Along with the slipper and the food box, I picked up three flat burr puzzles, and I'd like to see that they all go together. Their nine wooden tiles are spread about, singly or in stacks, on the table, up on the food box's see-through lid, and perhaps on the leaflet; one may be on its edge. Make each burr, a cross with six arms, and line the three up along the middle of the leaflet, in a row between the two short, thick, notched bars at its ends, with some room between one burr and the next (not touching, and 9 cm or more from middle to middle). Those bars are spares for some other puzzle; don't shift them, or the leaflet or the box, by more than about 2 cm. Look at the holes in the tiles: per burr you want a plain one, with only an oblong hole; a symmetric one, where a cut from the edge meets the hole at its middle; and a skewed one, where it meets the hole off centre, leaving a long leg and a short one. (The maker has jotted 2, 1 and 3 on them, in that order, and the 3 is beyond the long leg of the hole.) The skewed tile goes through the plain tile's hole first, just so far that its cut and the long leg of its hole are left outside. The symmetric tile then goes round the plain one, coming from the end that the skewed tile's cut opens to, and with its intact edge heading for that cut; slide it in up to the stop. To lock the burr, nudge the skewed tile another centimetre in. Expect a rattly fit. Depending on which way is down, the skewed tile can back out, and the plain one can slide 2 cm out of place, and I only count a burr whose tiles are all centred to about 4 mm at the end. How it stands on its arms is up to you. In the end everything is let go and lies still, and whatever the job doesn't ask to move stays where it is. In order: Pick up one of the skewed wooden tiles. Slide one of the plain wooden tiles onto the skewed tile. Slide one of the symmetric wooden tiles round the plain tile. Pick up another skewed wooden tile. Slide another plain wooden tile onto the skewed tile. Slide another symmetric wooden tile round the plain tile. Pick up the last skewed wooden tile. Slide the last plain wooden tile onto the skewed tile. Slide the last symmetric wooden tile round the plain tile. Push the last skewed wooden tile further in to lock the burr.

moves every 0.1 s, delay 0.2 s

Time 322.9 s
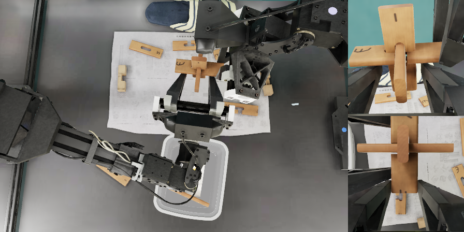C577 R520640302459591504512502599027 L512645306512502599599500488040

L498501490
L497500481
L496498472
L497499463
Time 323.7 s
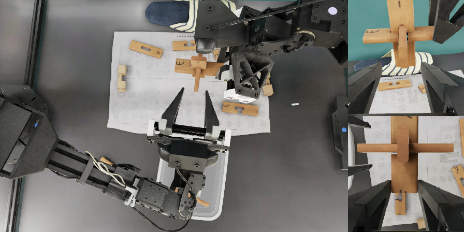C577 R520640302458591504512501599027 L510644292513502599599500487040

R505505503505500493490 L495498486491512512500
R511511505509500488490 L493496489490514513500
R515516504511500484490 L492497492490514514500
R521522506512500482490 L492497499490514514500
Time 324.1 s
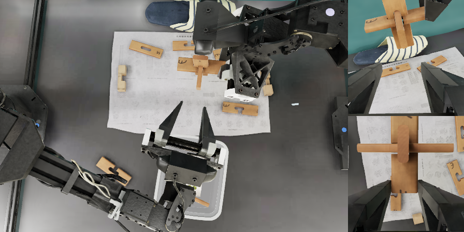C577 R522641304465593509513495599027 L508646286525514596595514473040

R524524509513500482490 L491498505490514514500
R528529511513500482490 L490500511490513514500
R531533510512500481490 L490501516490512513500
R524526507508501486490 L493500514493508509500
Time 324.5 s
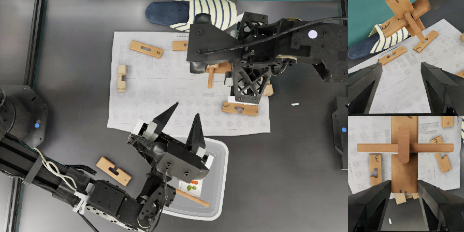C577 R530648307485596523510478597027 L505646285538531587584527454040

R523527507508501486490 L492502516493508509500
R526530508510501485490 L491503517493510510500
R523527506508500486490 L492502517494508508500
R522529506509500486490 L492503521493508509500
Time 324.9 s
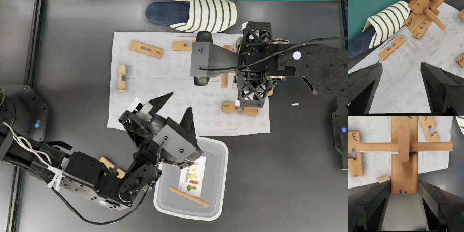C577 R536656310498595532507468595027 L503647290542542580575533443040

R524533507510500484490 L491505523492510512500
R520527505508500486490 L493504520493508509500
R518529505509500485490 L491506524492508509500
R519533506512501483490 L490509527491511512500
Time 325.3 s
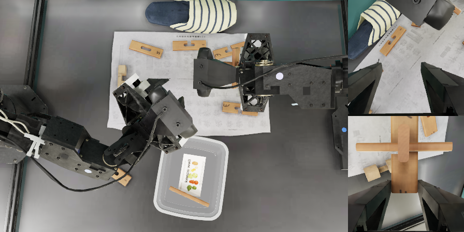C577 R543666312514590542501457590027 L499648297545555570562538431040

R517532503511500483490 L489511532490512513500
R512524502509500486490 L490511533491510511500
R509515501506500490490 L493509522492507507500
R507508501504500494490 L495509516493506506500
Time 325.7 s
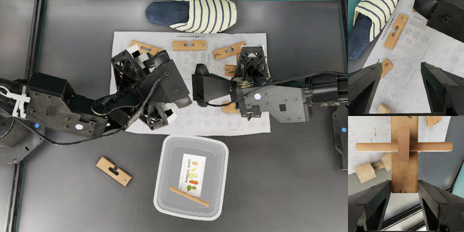C577 R547675314527582550495449586027 L496651306544567559546540421040

R505502500502500497490 L496508514494505506500
R505501499 L497507514495505505500
R505501500 L497506513495503504500
R505501500 L498505510496503503500
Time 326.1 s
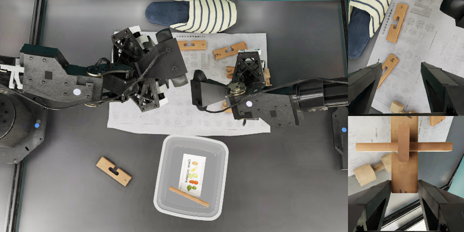C577 R548678314531579553492447584027 L493654312542575551535538415040

R505500500 L500504505497501501500
R504500500 L500503504497501500500
L500504504497502501500
L500504508497502502500
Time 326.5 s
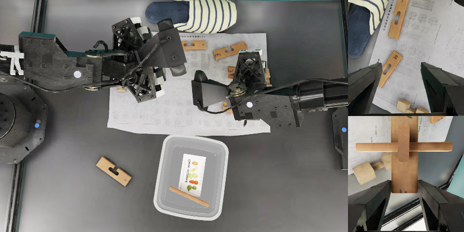C577 R549678314532578553492446584027 L492655315541579546530536412040

L499505508497502503500
L501504506
L503501503
L504500500
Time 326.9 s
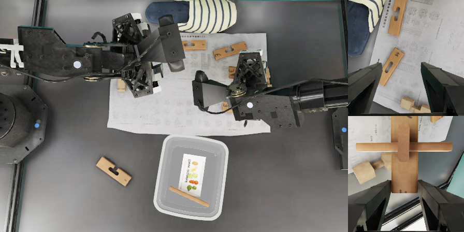C577 R549678314533578553491446584027 L491656317539581544527536410040

L504501500
L504500501
L504500500
L504500500
L504500501
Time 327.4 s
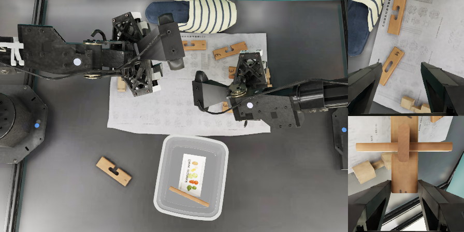C577 R549678314533578553491446584027 L491657318539581543526535410040

L503501501
L502501501
hold
hold
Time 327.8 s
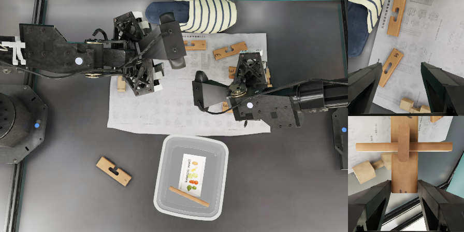C577 R549678314533578553491446584027 L491657318540581543527534410040

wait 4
R499502500
R499504500
R499506500
R500508500
R500509500
R501510500
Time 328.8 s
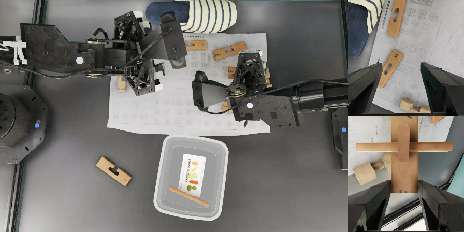C577 R549679314532578553492446584027 L492657318540581543527534410040

R501509500
R500509500
R500509500
R501510500
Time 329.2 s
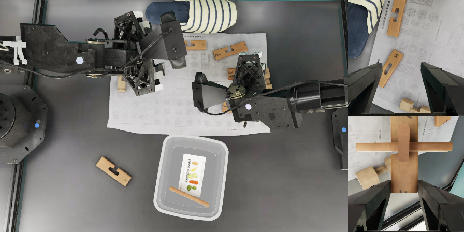C577 R549681314532578553492446584027 L492657318540581543527534410040

R501509500
R500500500500500500490
hold
hold
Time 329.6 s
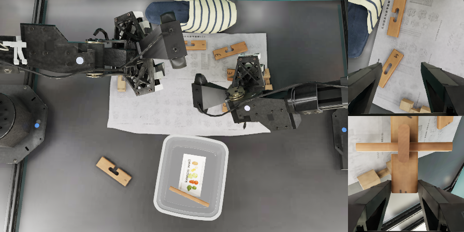C577 R549682314532578554492446584027 L492657318540581543527534410040

hold
R500501500500500500516 L498504504499502502500
R499500500500500500516 L497507507497505505500
R500501500500500500513 L494516516494508509500
L493523522492509511500
L492528526491509512500
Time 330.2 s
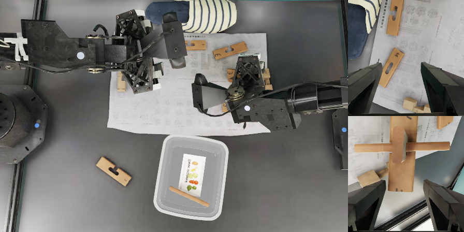C577 R549682314532578554492446584041 L491658319538584539520534408040

L492531526490509512500
L494522518492507509500
R498497498 L494523517493506508500
R497494496 L494527516492508510500
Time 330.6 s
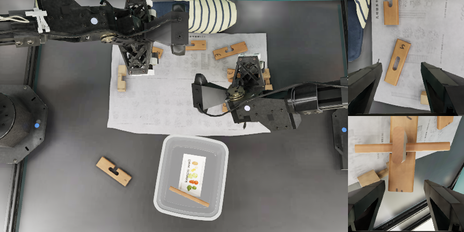C577 R548682314532578554492446584041 L488668328529592527502527404040

R497493495 L494525515493507509500
R492487490 L493527516492507509500
R489480486 L494530516492509511500
R490481488 L495524512493506509500
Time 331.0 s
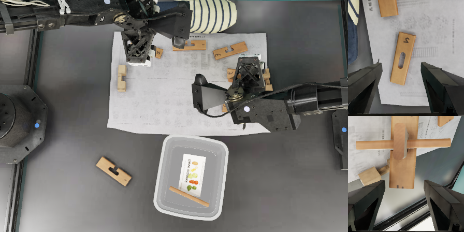C577 R549682313533578553492446584041 L486677334521596517488520403040

R488475484 L494525510493507510500
R485469481 L495528509492510511500
R488471481495499508500 L496526506492509511500
R492478485491499514500 L497520503493507509500
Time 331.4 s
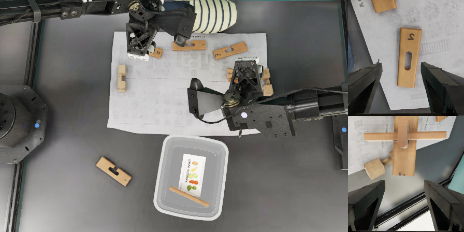C577 R545675308534577554492446584041 L484688339508600506473508404040

R496483490489500518500 L499509500495504505500
R501488492488500518500 L500503498497501502500
R506492493488500517500
R509495494488501517500 L500499498
